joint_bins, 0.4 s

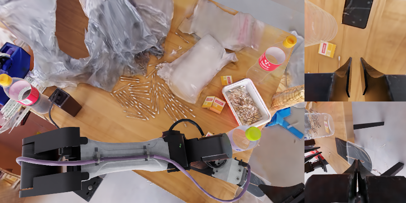R joints -43 121 70 -56 -54 -36, 290 -324 22, 43 71 -56, -3 -61 -79, 0. L joints -51 105 67 -16 12 24, 258 -120 58, 21 -58 -79, -97 -22 -10, 16. Camera 139 0 758, 27 16 -95, 52 -85 0

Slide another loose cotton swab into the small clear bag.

128 129 129 126 128 127 0 163 117 103 139 169 145 50
